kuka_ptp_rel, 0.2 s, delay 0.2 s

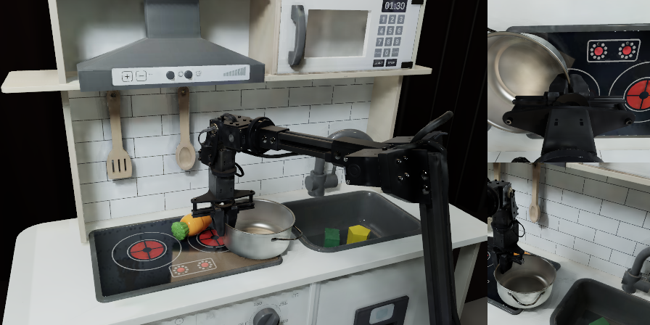R joints 18 16 -9 -1 84 22, 343 109 47, 1 -1 -100, 7 100 0, 7. Camera -194 333 385, 84 -40 -37, -42 -91 3

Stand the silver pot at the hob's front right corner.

PTP_REL {A1 -0.37, A2 -0.92, A3 -4.85, A4 0.61, A5 5.33, A6 -0.43}
GRIP(0.0)
